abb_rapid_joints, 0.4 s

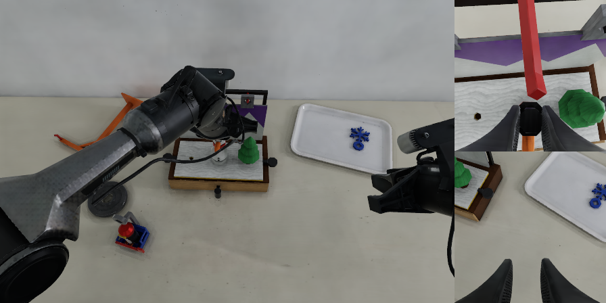R joints -6 70 -50 30 40 -44, 326 -266 236, 60 22 -76, 35 -94 0, 23. L joints -37 126 -114 16 57 -35, 473 14 170, 48 -9 -87, -13 -99 3, 18. Camera 91 -20 628, 58 2 -81, 4 -100 0
T_ROB_R: MoveAbsJ [-6.3,69.9,-49.7,29.7,40.0,-43.7], vmax, fine, tool0;
T_ROB_R: g_MoveTo 22.5;
T_ROB_L: MoveAbsJ [-37.3,126.3,-114.5,15.6,56.9,-34.9], vmax, fine, tool0;
T_ROB_L: g_MoveTo 17.8;

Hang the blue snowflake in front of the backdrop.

T_ROB_R: g_MoveTo 23.2;
T_ROB_L: MoveAbsJ [-37.1,125.8,-113.6,15.6,56.3,-35.3], vmax, fine, tool0;
T_ROB_L: g_MoveTo 12.1;
